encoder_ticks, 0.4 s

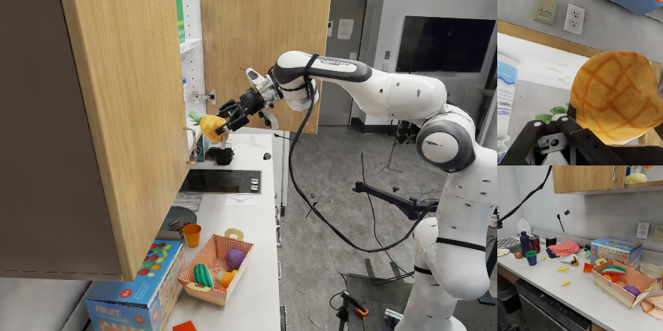R joints 7 -2 -30 -96 53 127 -81, 681 -154 598, 76 38 -52, -52 84 -14, 70. Camera 360 767 925, 20 -88 -43, -97 -22 0
2129,2028,1703,955,2652,3490,1131,70

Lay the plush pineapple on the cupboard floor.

2080,2318,1702,1284,2776,3433,1156,31
